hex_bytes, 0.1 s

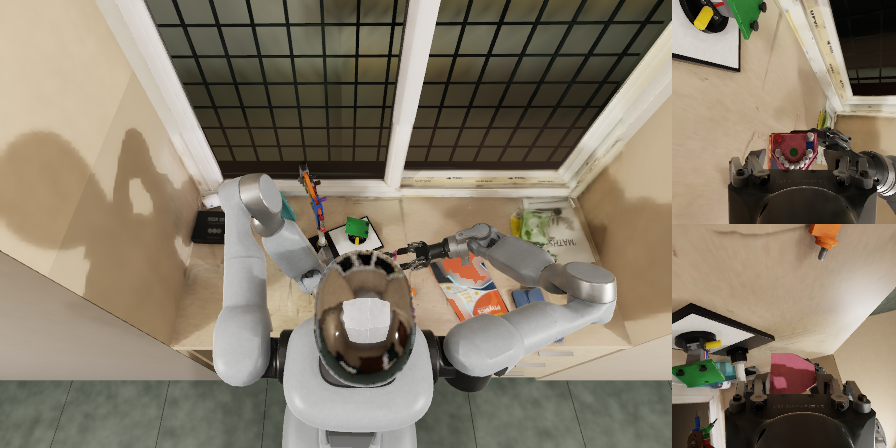R 174 1171 538, -91 40 -5, -4 -22 -97, 54. L 155 1166 537, 80 45 39, 41 -89 19, 70. Camera 1309, -2 86 50, 100 2 0

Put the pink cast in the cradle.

800800800800800800E168008008008008008004E0
